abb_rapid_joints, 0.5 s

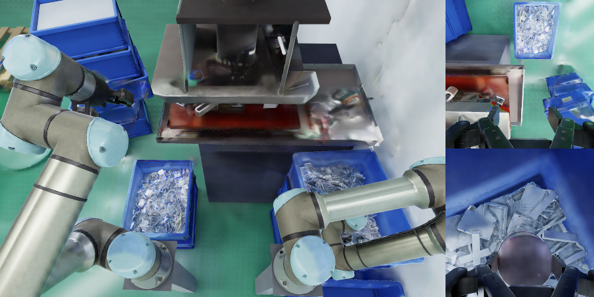R joints 9 -16 144 -219 -90 -60, 175 -490 -401, 0 0 -100, 34 94 0, 75. L joints 73 -127 113 -104 -83 -15, 370 308 301, 48 -2 -88, 0 100 -2, 71. Camera -114 -21 837, 53 3 -85, 3 -100 -2
T_ROB_R: MoveAbsJ [9.1,-15.9,144.2,-219.1,-90.3,-60.4], vmax, fine, tool0;
T_ROB_R: g_MoveTo 75.0;
T_ROB_L: MoveAbsJ [73.1,-127.3,112.9,-104.1,-83.5,-15.2], vmax, fine, tool0;
T_ROB_L: g_MoveTo 70.8;

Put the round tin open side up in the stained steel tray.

T_ROB_R: MoveAbsJ [23.9,-49.1,145.7,-179.6,-89.7,-17.8], vmax, fine, tool0;
T_ROB_R: g_MoveTo 34.5;
T_ROB_L: MoveAbsJ [68.3,-124.1,123.4,-116.6,-101.7,-22.7], vmax, fine, tool0;
T_ROB_L: g_MoveTo 52.4;
